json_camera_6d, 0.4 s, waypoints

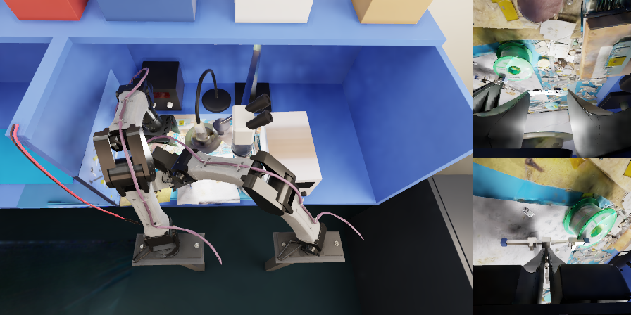R -168 59 893, -25 16 95, -36 -93 7, 4. L -225 -69 892, 12 42 90, 6 -91 42, 50. Camera 852, 2 -46 -89
{"right": {"position": [-0.168, 0.059, 0.893], "rotation": [-0.898, 0.329, -0.291, -0.362, -0.930, 0.066], "gripper": 0.004}, "left": {"position": [-0.225, -0.069, 0.892], "rotation": [-0.991, -0.001, 0.137, 0.059, -0.906, 0.419], "gripper": 0.050}}

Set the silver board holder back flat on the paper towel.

{"right": {"position": [-0.163, 0.062, 0.876], "rotation": [-0.967, 0.187, -0.171, -0.205, -0.974, 0.100], "gripper": 0.000}, "left": {"position": [-0.224, -0.069, 0.892], "rotation": [-0.991, -0.001, 0.137, 0.059, -0.906, 0.418], "gripper": 0.036}}
